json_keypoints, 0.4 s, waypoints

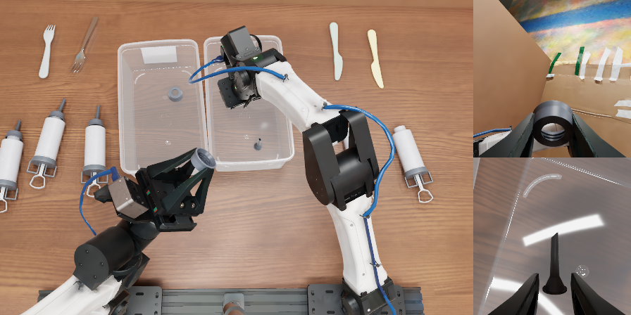R 477 -3 19, 27 17 -95, 40 -92 -5, 30. L 188 61 372, 47 -62 63, -88 -42 23, 32. Camera 22 35 892, 32 -4 -95, -1 -100 4
{"right": {"points": [444.4, -23.1, 133.1, 467.2, 19.9, 20.6, 487.0, -25.6, 18.2]}, "left": {"points": [131.8, 135.5, 295.9, 165.0, 50.4, 377.9, 210.2, 72.3, 366.1]}}

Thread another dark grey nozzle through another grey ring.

{"right": {"points": [441.6, -22.8, 131.4, 463.5, 19.1, 18.5, 482.9, -25.7, 16.2]}, "left": {"points": [131.4, 135.5, 296.2, 168.2, 51.9, 377.1, 206.9, 70.8, 366.9]}}
